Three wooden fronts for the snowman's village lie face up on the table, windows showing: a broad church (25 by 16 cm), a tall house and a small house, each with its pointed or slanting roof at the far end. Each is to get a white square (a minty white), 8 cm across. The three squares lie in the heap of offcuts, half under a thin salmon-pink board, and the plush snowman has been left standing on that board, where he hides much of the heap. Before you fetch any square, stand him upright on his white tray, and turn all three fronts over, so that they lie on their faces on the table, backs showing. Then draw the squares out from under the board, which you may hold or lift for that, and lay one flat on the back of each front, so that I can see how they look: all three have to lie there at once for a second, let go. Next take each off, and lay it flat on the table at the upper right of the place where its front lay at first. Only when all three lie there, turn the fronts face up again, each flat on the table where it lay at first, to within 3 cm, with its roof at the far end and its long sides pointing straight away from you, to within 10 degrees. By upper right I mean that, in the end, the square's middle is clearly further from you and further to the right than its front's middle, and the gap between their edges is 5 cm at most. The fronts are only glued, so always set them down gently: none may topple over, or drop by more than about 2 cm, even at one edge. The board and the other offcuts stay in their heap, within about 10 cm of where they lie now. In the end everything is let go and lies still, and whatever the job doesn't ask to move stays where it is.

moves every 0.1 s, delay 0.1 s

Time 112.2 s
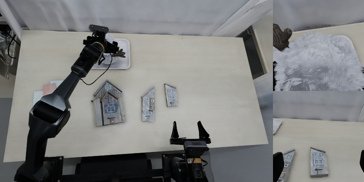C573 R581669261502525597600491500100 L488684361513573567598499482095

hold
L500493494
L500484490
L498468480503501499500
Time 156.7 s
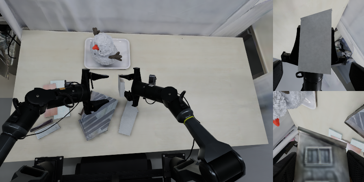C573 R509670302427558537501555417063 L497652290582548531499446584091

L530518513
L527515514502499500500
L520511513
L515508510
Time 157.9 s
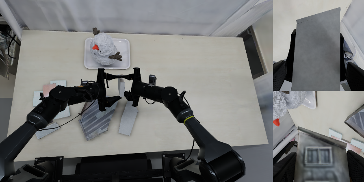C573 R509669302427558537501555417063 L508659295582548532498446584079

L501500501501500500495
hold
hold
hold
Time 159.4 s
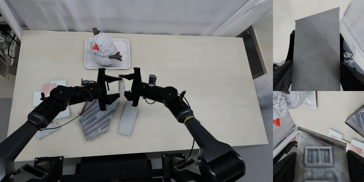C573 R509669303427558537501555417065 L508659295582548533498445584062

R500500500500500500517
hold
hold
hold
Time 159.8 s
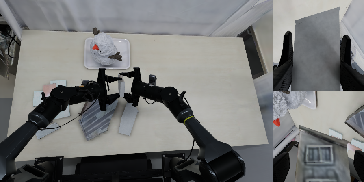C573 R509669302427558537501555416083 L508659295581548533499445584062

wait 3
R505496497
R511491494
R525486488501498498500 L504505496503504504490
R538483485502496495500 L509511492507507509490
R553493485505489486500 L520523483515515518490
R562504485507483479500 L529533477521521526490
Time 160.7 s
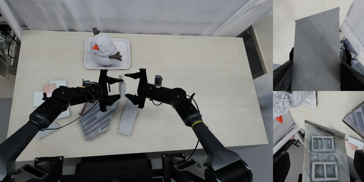C573 R517665299427559535505556418083 L510661293580551531505442582062

R570515487509476472506 L533540473525526531490
R573518489511472468506 L534542473527527532490
R576520490512470466506 L532541476526525531490
R577522491512470466500 L530538478525523529490
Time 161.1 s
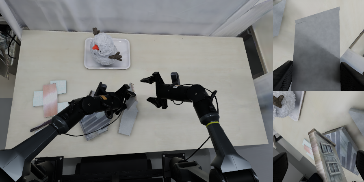C573 R538669295439575524542557429089 L521673283568569523549434557062

R578523491512470466500 L529535480524522527490
R578523492512470466500 L529534482524522526490
R579523493511470465505 L531534481525523527490
R579522493511469465505 L532535479526524528490
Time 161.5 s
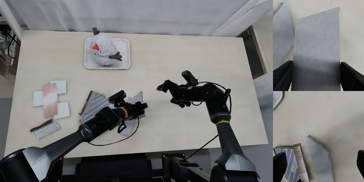C573 R563676293462591519580542457093 L530686275550583526580445523062

R578521492511470466505 L533538475527526530490
R578519494512471467500 L533540474528527532490
R563514497511477473500 L530543476526525530490
R549509499509482478500 L527544479523522527490
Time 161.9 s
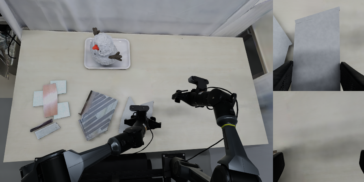C573 R589684289490597521599511494098 L543700265528587540595479478062

R529504501506489486500 L517541487516515518490
R517500502504495492500 L509538494510508511490
R509498503503498496500 L503530500505503505490
R507498502503499497500 L503524502503501502490
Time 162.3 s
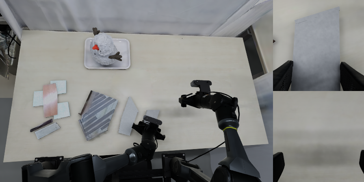C573 R594685289497597524600502503098 L548713261520586547593498464062

R506498502502500497500 L503515502
R506498502502500498500 L504510501
R505498501 L503506500
R503498501 L502505499
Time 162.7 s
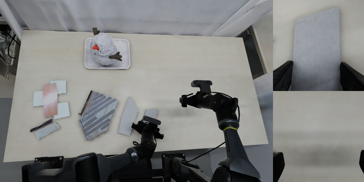C573 R596685289498597525600501504098 L548717262519585549593500464062

L501505499
L501505499
L501505499
L501505499
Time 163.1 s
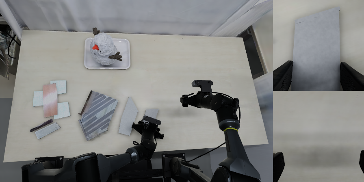C573 R596685290499597526600500503098 L548717262519585549593500464062

L500505499
L499504499
L499504499
L499504498
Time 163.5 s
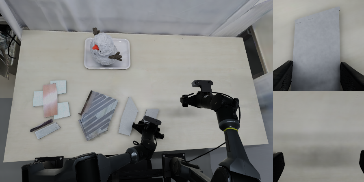C573 R596685290499597526600500504098 L548717262520585550593500463062

L499504499
L499504499
L500502499500500501514
L500500500
L499499500499500501519
L500493500500500500509
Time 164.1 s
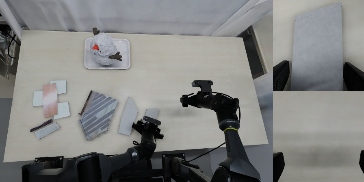C573 R596685290499597526600500504098 L548719262519585549593501463076

L501485499
L500480498
L494469496499499498500
L488459495
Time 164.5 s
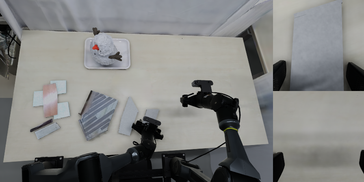C573 R596685290499597526600500504098 L548719261519585549593501463082

L469455501497494499500
L453457507495490499500
L437464514493487500500
L427470520492485500500
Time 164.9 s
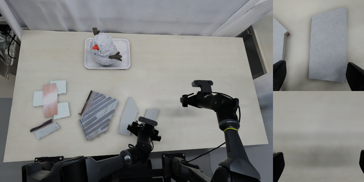C573 R596685290499597526600500504098 L539708260518587546594498467082

L424476522491484499505
L425480521490484498505
L427484519490485497500
L427487519491485497500
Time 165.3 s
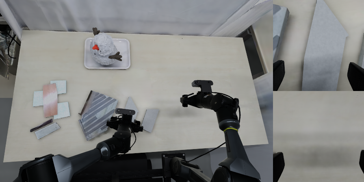C573 R596685290499597526600500504098 L514702267509592539599497486086

L427490518491485498500
L427492518491485498500
L427493518491486497500
L427493517491486497500
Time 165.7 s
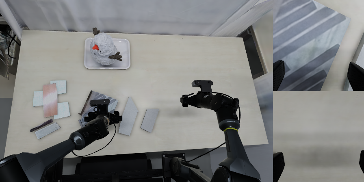C573 R596685290499597526600500504098 L489701273503595530600496504086

L428494517492486497505
L428495516492486497505
L428497516492486498500
L427498514491486499500
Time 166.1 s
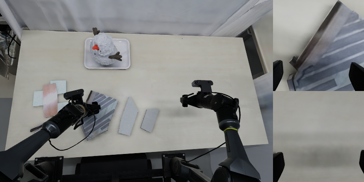C573 R596685290499597526600500504098 L464702279501598520597495523090

L427501513490486499500
L427503513490486499500
L430507514491487498505
L433509515491487498505
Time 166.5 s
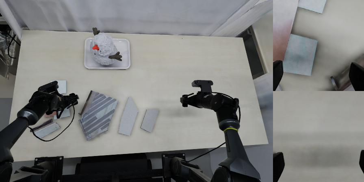C573 R596685290499597526600500504098 L440704284499600510592497540091

L447507511493490498500
L461504508494493499500
L479499503497496499500
L492497501
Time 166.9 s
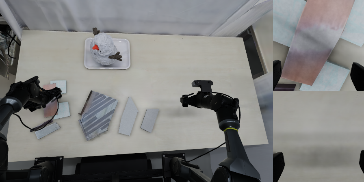C573 R596685290499597526600500504098 L422708288499600502586500551094

L498495499
L499495499
L499494499
L500494499
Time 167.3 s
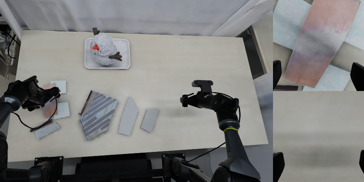C573 R596685290499597526600500504098 L421708288499600501586501551094

L500495500
L500495501
L500496501
L500497501
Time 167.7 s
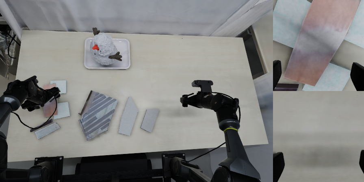C573 R596685290499597526600500504098 L421707288500600500586500551094

L500498501
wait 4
L499505499
L498511499500501500500
L496521498500502500500
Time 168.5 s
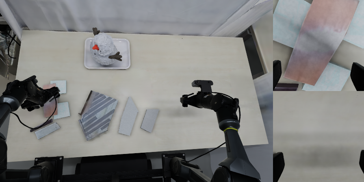C573 R596685290499597526600500504098 L421707288500600501586500551094

L495531496
L496534495
L498531496499501500500
L500523497
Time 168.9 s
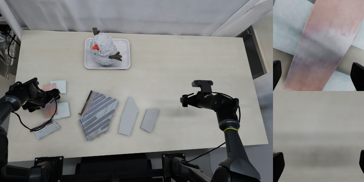C573 R596685290499597526600500504098 L420714288500600501587500550094

L500517498
L500512499499504500500
L500509501499506500500
L499507505499512500495
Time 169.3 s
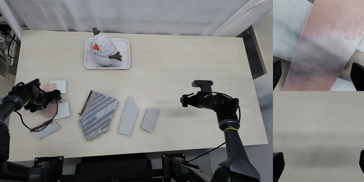C573 R596685290499597526600500504098 L420717288500600501588500548094

L498506510499516500495
L498505512499519500493
L498505512499520500495
L499505508498516500495
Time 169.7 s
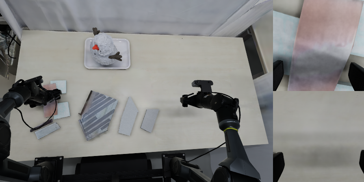C573 R596685290499597526600500504098 L419718292500600502595499532087

L499505505498513500500
L500506501498507500500
L500506498498504500500
L500506497
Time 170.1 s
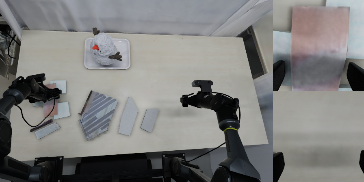C573 R596685290499597526600500504098 L418718295500600502598500519084

L500506497
L500506497
L500506497
L501504498
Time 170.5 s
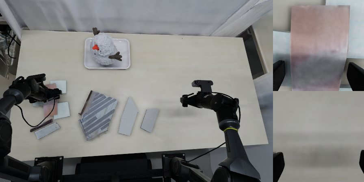C573 R596685290499597526600500504098 L418718294500600502598500518084

L500503498499500500460
L500503498499500500460
L501503498499500500460
L501503498499500500460
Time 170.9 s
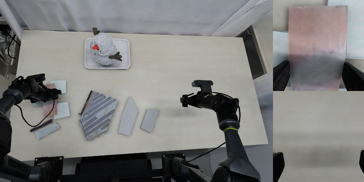C573 R596685290499597526600500504098 L418718294500600502598500518071

L501503498499500500460
L501503498
L501502498
L501502498
L501503498
L501502498
L501502498
L501503498
L501502498
L501498498
L501494497
L499489491
L498484484
L495485471
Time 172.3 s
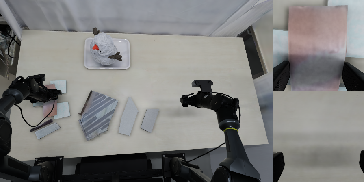C573 R596685290499597526600500504098 L418718293500600500598500518071

L492487465
L490491462
L489493462504500501490
L490497472505500501490
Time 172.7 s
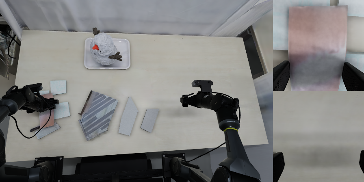C573 R596685290499597526600500504098 L417716279501600496598500518071

L492500480505500501490
L495501493505500501490
L497501501505500501490
L498499504504500501490
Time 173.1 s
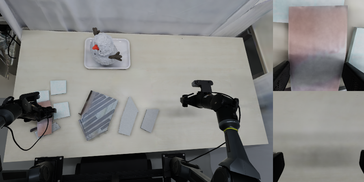C573 R596685290499597526600500504098 L415718271501600497598500518071

L498498504503500501490
L498497503
L498497503
L498497503
L498497503
L498497503
L498498503
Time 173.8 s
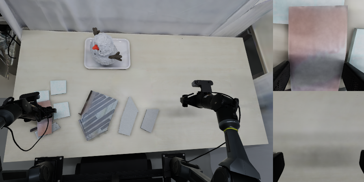C573 R596685290499597526600500504098 L415718272501600498598500518071

L499498503
L499498502
hold
hold
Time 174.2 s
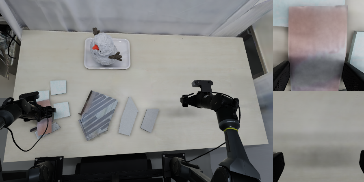C573 R596685290499597526600500504098 L414717272500600500598500518071

hold
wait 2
L500500499500500500514
L500499500
L500499499500500500507
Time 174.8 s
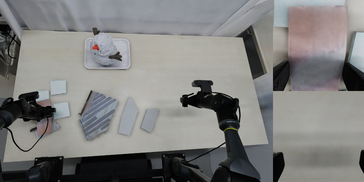C573 R596685290499597526600500504098 L414717273500600501598500518077

hold
L500494499
L501489499
L503478499499504500500
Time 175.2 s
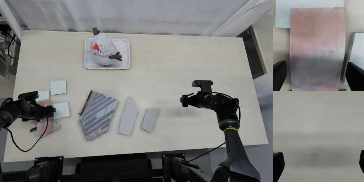C573 R596685290499597526600500504098 L414716273500600502598500518081

L505470500499509499500
L511471504501525499504
L517477507502539499500
L524487510503551499507
